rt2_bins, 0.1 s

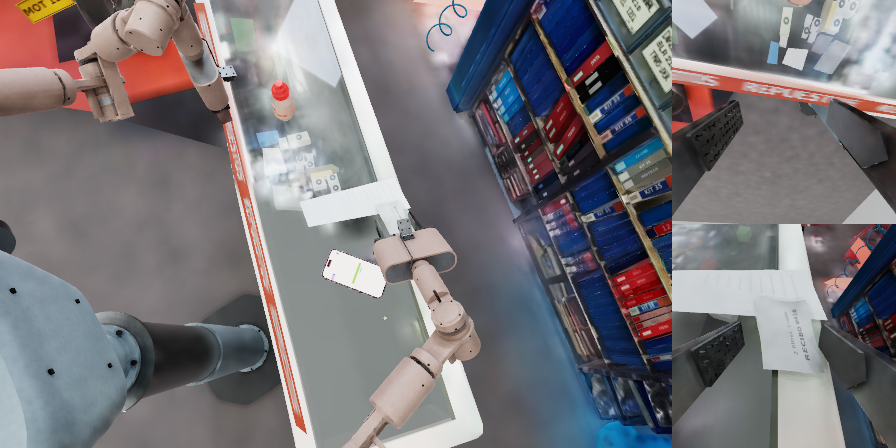R 634 -52 18, 25 68 -69, 94 -34 0, 74. L 438 390 114, 0 1 -100, -14 -99 -1, 82. Camera 373 -194 993, 14 21 -97, 83 -55 0

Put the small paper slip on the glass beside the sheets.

0 128 128 128 128 128 128 55 128 128 128 128 128 128 1
